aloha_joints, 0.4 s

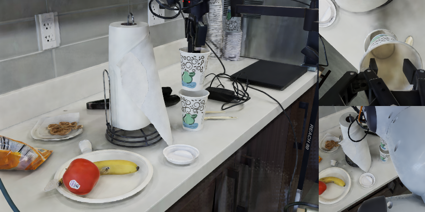R joints -21 7 -25 -103 4 110 100, 429 -417 229, 2 1 -100, 54 -84 0, 48. Camera 113 639 499, 35 -87 -36, -93 -37 0
[-0.360, 0.125, -0.440, -1.798, 0.068, 1.922, 1.740, 0.54]

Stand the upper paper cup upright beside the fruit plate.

[-0.357, 0.113, -0.444, -1.787, 0.042, 1.896, 1.775, 0.54]
